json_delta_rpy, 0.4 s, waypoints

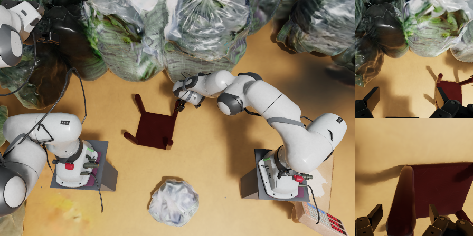R 448 18 204, -8 39 -92, -98 12 14, 76. L 345 531 903, 48 -1 -88, 0 -100 1, 88. Camera -290 -3 1648, 41 1 -91, 5 -100 1

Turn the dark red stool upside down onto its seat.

{"right": {"position": {"x": 6.5, "y": 5.2, "z": -6.2}, "rotation": {"roll": 0.0, "pitch": -0.8, "yaw": -0.1}, "grip": 0.24}}
